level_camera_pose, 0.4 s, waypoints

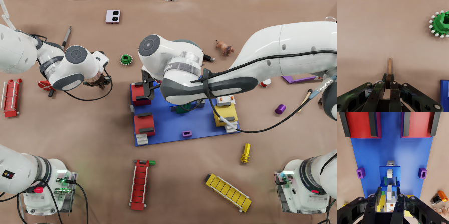R 35 862 405, 26 96 3, -16 2 99, 36. L -329 999 515, -4 99 17, 99 2 15, 9. Camera 1027, -1 94 35, 100 1 0
R509716351526596503484502599036 L418750379496599517599502515009

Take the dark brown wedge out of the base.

R510716352526597503485500599036 L419752380497599517599501515000
